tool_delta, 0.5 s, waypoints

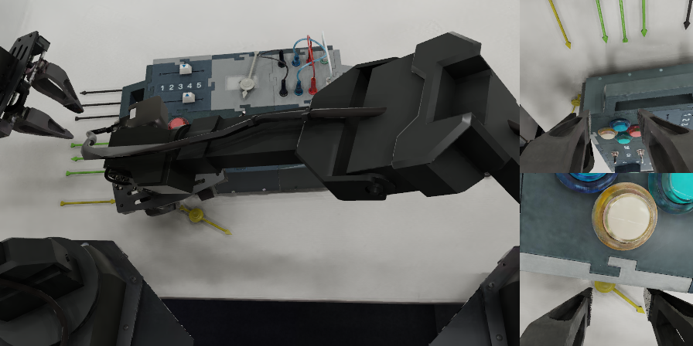R -158 647 279, 10 98 18, 96 -15 23, 40. L -320 559 368, 41 91 -8, 17 1 99, 39. Camera 706, -8 90 44, 100 8 0

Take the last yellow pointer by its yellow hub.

R495492498502501500501 L500500500500500500501
